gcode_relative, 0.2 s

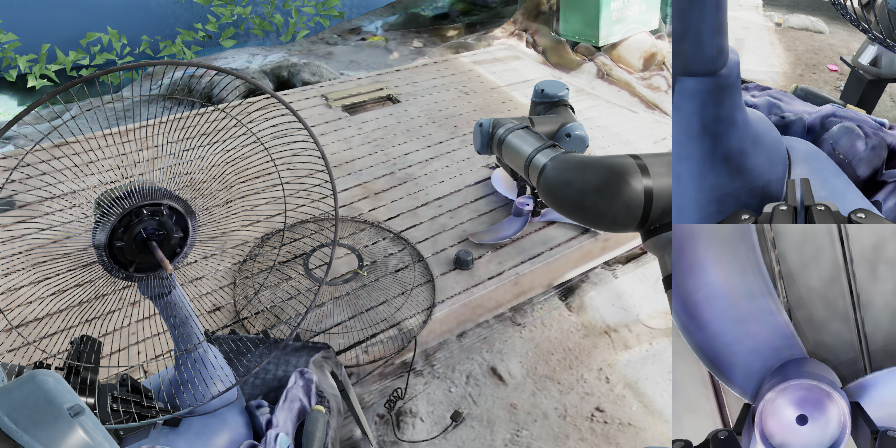R 666 -862 40, -5 -1 -100, 96 -26 -5, 68. L 476 98 208, -38 -80 -47, -93 31 21, 7. Camera -86 167 1065, 62 -39 -67, -53 -84 0

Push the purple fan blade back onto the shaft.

T1 G91 G1 X0.9 Y-0.1 Z17.2 A0.0 B0.0 C0.0 S27.9
T2 G91 G1 X0.0 Y0.0 Z0.0 A0.0 B0.0 C0.0 S6.3
